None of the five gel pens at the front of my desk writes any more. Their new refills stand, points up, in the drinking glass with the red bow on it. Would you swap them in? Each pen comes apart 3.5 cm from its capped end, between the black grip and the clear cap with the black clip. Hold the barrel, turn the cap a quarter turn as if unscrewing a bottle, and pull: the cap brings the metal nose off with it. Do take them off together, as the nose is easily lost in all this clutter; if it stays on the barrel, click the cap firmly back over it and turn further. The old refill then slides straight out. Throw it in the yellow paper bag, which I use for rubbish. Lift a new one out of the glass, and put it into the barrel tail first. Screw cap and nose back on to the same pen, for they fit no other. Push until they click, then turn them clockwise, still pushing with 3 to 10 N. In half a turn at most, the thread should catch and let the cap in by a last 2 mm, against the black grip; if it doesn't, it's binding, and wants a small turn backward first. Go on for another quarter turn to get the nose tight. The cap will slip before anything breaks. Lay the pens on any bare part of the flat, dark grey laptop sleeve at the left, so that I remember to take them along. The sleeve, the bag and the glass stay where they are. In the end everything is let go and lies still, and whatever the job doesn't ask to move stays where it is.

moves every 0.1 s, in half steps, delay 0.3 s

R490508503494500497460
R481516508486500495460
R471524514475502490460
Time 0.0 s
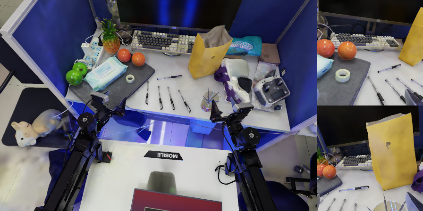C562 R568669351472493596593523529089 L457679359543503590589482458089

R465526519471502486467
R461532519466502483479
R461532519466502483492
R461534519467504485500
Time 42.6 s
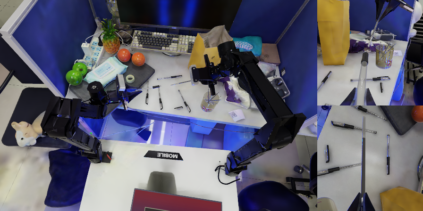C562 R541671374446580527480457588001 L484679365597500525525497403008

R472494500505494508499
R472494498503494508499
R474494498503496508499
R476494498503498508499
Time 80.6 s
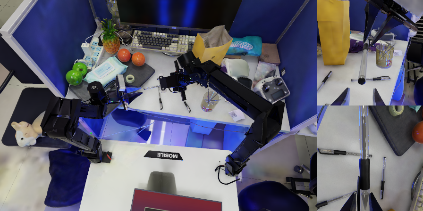C562 R515679373458583535477452585013 L484679365597500525525498403024

R484504499
R484504499
R480506498
R482504498
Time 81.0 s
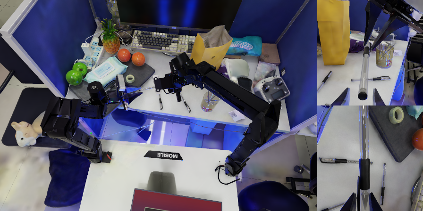C562 R510679372458583535477452585013 L484679365597500525525498403024

R486502499
R490504501
R494504502
R496504502 L500500500500500500476
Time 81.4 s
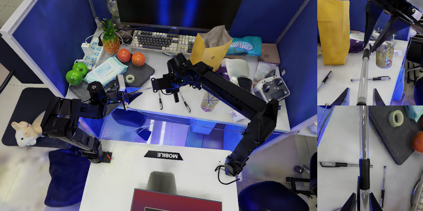C562 R507679371458583535477452585013 L484679365597500525525498403024

R496504502 L500500500500500500476
R496504502 L500500500500500500488
R496504502 L500500500500500500492
R496504500 L500498500500500500492
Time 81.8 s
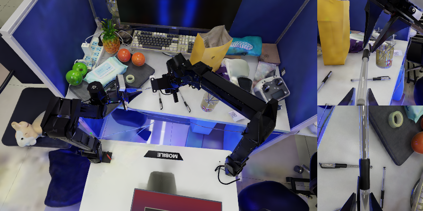C562 R507679371458583536477452585013 L484679365597500525525498403008

R496502500 L500498498500500500492
R498502498500498500514
R498502498500498500508
R498502498500498500506
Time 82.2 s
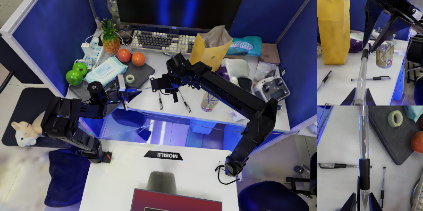C562 R507679371458583536478452585013 L484679365597500526526497403008

hold
hold
hold
hold
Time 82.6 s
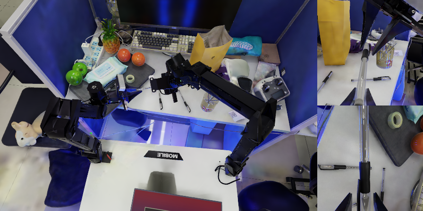C562 R506679371458583535477452585021 L484679365597500525525498403008

R500504502
R498508504
R498506504
R498502502
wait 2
R500496504
R502494506
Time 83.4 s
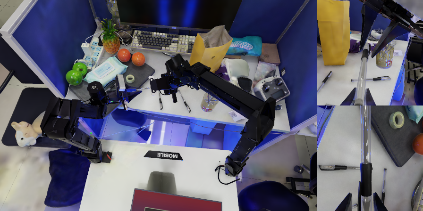C562 R506680371458584535477453585021 L484679365597500525525498403008

R502494504500500500478
R502498502500500500478
R502498500500500500487
R502498500500500500487
R502498500500500500487
R500498500 L500500500455500488492
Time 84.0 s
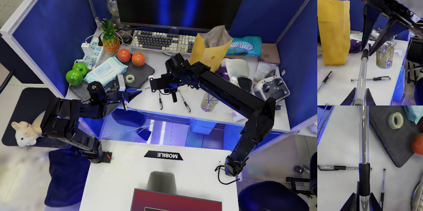C562 R506680371457583535477452585013 L484679365597500526526498403008

R502500500 L500500500410500475492
R502500502 L500500500379500468492
R500498502 L498500502371500467492
L498502504369500467492
L498502504369498467492
L498502504367498467492
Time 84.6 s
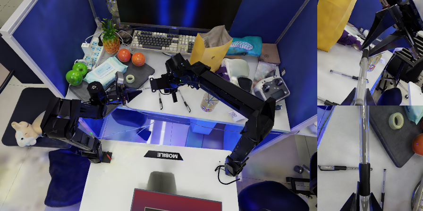C562 R506680371457584535477453585013 L484679364597500525519439423008

L499502506367496467492
R498496502 L499504506367496467492
R498496502 L497504506365496467492
R498496502 L497506506365496467492
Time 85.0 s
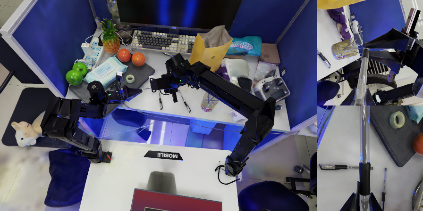C562 R507680371458584534477453585013 L484677363597499524502401490008

R498496502 L497508506363496467492
R496496502 L499508506408496480492
R496496502 L499510506453498490492
R521496508 L499512506480498498492
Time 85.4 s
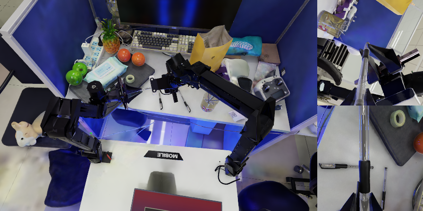C562 R507680371458584534477454586013 L484676364597499524486417554008

R543496514 L498510504490498499492
R568496518 L498510504492498501492
R584498521 L498510504492496501492
R563504509 L498504502
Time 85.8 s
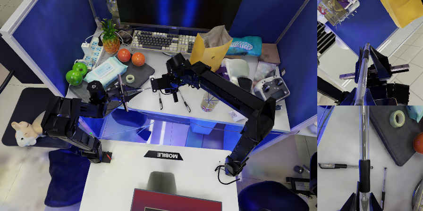C562 R508680372456583534476453585013 L484676365597499525481436574008

R544536476494498499490 L498498502
R538558451492496497490 L500496502
R534560445492498499490 L500496502
R528562455486498497490 L500496502537500509492
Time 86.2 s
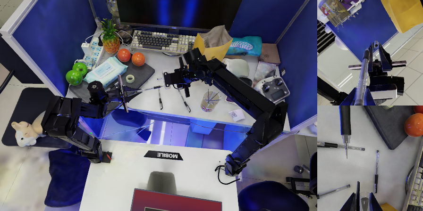C562 R520678377457582539479449584013 L484678365597501525480440578008

R527572462478500496490 L500498500570500518492
R527572466473500494490 L500498500580500519492
R522578470465500491490 L500498500596500524492
R518584474459498489490 L500498500615500529492
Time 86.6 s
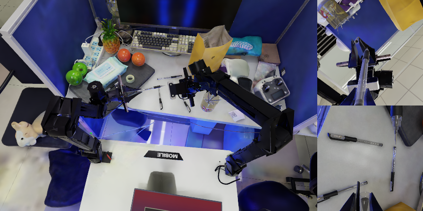C562 R527689369458584534478454586013 L484677365597501526483426565008

R516588475453498488490 L500500500627500534492
R514580477453500488490 L500500500631500535492
R512576475453500488490 L500500500629500533492
R512570473455500490490 L500500500617500530492
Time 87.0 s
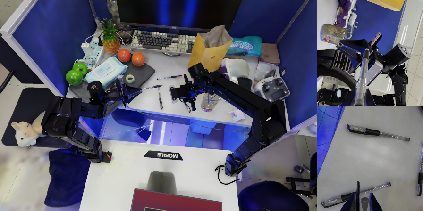C562 R529702368462591518476472593013 L484678364597500526498400507008

R512554471465500493490 L500500500586500523492
R506542471475500494490 L502500500572500520492
R500536474482500496490 L502500498566500517492
R500536476482500498490 L500500500559500515492
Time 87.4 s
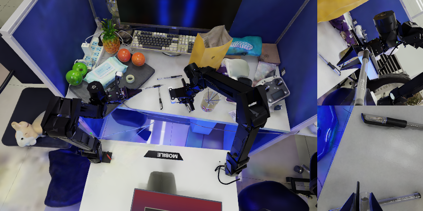C562 R530712367467594501476491597013 L484678364597500525514416447008

R500532476484500497490 L500500500549500512492
R500526478486500499490 L500500500541500511492
R502520478488500499490 L500500500531500507492
R500520476488500499490 L502500500543500512492
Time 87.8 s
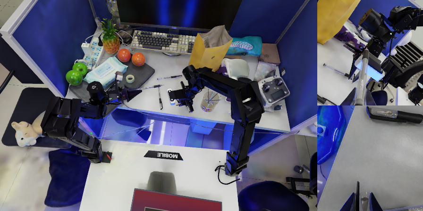C562 R530717367469595495475497597013 L484679365597500525521443420008

R500524474488500499490 L502500498560500517492
R500526472488500497490 L500500500572500520492
R502522474488502497490 L500500500559500515492
R504516476488502497490 L500500500535500509492
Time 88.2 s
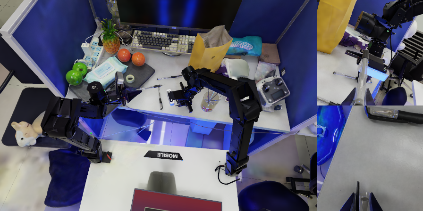C562 R529719367469595494475497597013 L484679365597500525524466409008

R506514475488502497490 L500500500514500503492
R508512475488502497490
R508512475488502497490
R508512475488500497490
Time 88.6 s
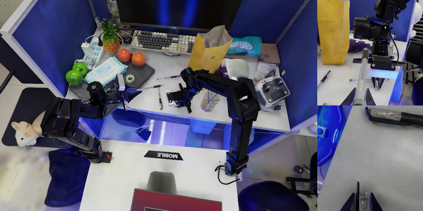C562 R529721367468595494475498597013 L484679365597500525525496403008

R508512475488500497490
R506508477490500499490
R503504486
R501502494
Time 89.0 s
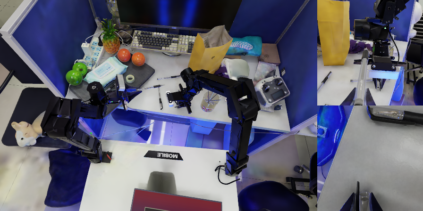C562 R529722366469595493475499597013 L484679365597500525525497403008

hold
hold
hold
hold
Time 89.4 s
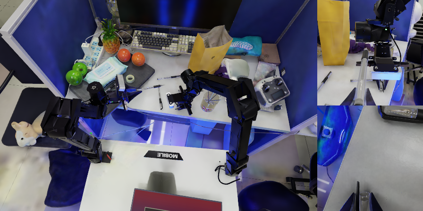C562 R529722363469595489475503597013 L484679365597500525525497403008

R500500500500500500514
R500500500500500500509
R500500500500500500506
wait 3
R506478501502500500500
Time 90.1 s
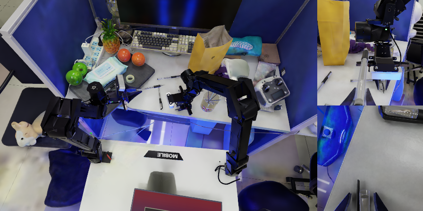C562 R529722363469595489475503597022 L484679365597500525525497403008

R512458503
R510426505518500504500
R507410507531500509500
R499412510539500511500
R493422511541500511500
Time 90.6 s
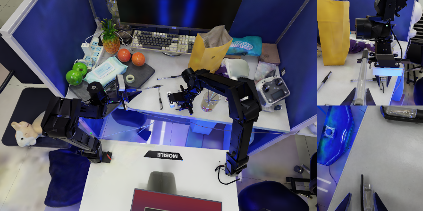C562 R531718363469595490476502597022 L484679365597500525525497403008

R491426511543500510500
R489422515543500510500
R478414528543502510500
R467406537541502509500
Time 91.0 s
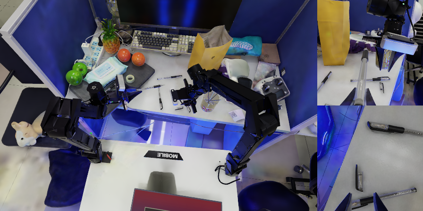C562 R530701363461591513476476594022 L484679365597500525525497403008

R448412552529502506500
R437418563516502505500
R441454541506504501500
R457484512
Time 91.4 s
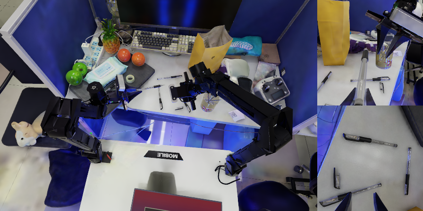C562 R525688368456585530477457587022 L484679365597500525525497403008

R466492501
R474490504
R483490507
R484492505
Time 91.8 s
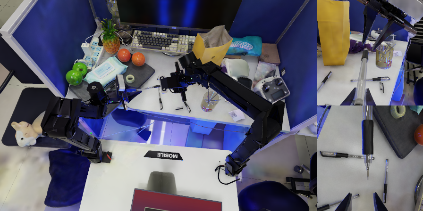C562 R514681373455583533478454586022 L484679365597500525525497403008

R484492505
R482492503
R484492505
R484492505
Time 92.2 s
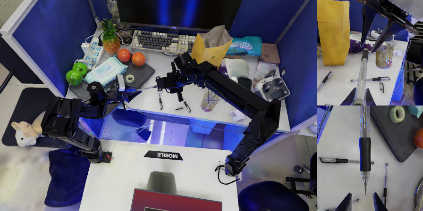C562 R511681372456583533478454586022 L484679365597500525525497403008

R489492507
R493492507
R497492508
R497492508
